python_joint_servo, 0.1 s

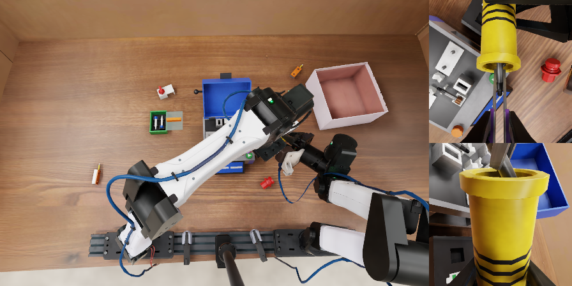R joints -10 86 14 41 -53 -81, 303 -167 94, 65 70 -30, 58 -20 79, 34. L joints -54 119 116 -79 -1 0, 252 -93 173, 8 -10 -99, -81 -59 0, 15. Camera 63 31 787, 31 -1 -95, -1 -100 0
right.servo_j([-0.170, 1.495, 0.243, 0.719, -0.928, -1.421])
right.gripper.move(0.034)
left.servo_j([-0.951, 2.079, 2.017, -1.387, -0.012, 0.007])
left.gripper.move(0.015)

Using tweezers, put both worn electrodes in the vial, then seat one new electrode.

right.gripper.move(0.022)
left.servo_j([-0.951, 2.139, 2.093, -1.419, -0.015, 0.004])
left.gripper.move(0.012)
